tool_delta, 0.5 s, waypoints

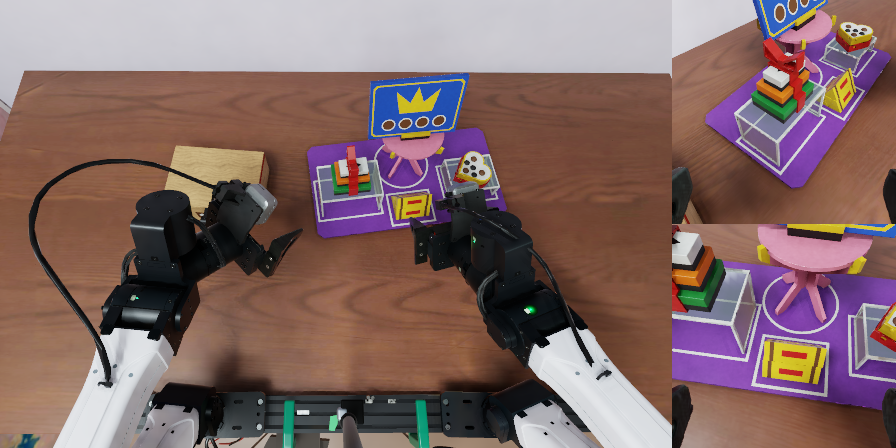R 180 621 245, -21 58 79, 97 0 26, 91. L -89 571 229, 64 45 62, 70 1 -72, 91. Camera 793, 1 94 35, 100 -1 0

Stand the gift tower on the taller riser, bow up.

R500500500500500500501 L496500497502500498501
